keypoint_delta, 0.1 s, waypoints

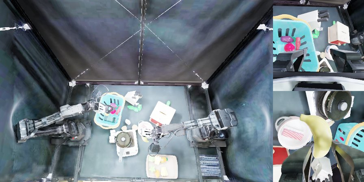R 70 1032 191, -45 89 6, -89 -45 1, 28. L -157 993 354, 67 68 30, 74 -55 -39, 58. Camera 1233, 2 90 44, 100 -2 0

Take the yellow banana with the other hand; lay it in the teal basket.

R445490566437467506491486507 L488492479512463510534486481
